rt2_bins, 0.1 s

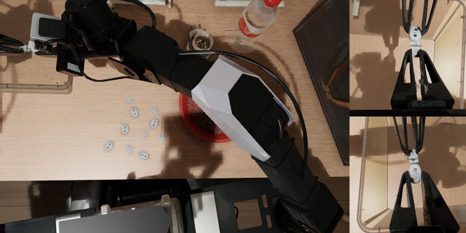R 375 140 159, 17 83 -53, 98 -20 0, 13. L 379 183 167, -4 -72 -70, -100 6 -1, 8. Camera 149 -19 850, 10 -9 -99, -14 -99 8

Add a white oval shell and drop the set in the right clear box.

0 128 128 126 129 128 128 232 128 128 128 128 128 128 243
